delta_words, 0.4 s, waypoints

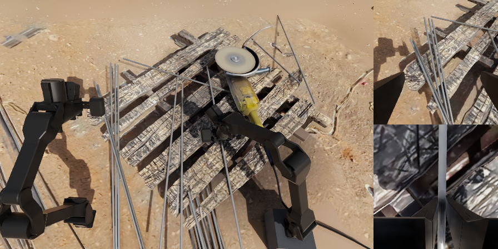R 162 919 501, 2 95 31, 99 -5 9, 6. L -362 655 504, 5 62 78, 100 -1 -6, 86. Camera 939, 1 85 53, 100 -1 0

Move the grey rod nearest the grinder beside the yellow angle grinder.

R right 1 down 2 near 1 tipaway 0 close 6 L right 0 open 1
